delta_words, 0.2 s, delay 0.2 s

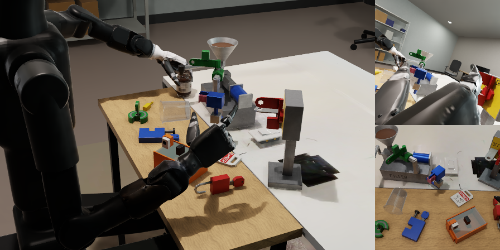R 67 546 1067, 15 -32 94, 90 -35 -27, 97, tips 18 62 173, 19 170 183, 6 91 124, -9 97 116, -31 110 118. L -9 709 1623, 41 77 -49, 75 2 66, 53, tips -13 87 164, -13 158 170, -3 111 116, 11 112 111, 34 113 109. Camera 768, 0 48 88, 100 0 0

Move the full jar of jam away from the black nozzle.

R open 1t500500500 L right 12 up 6 away 41 ccw 9 tipright 1 close 49i500500500
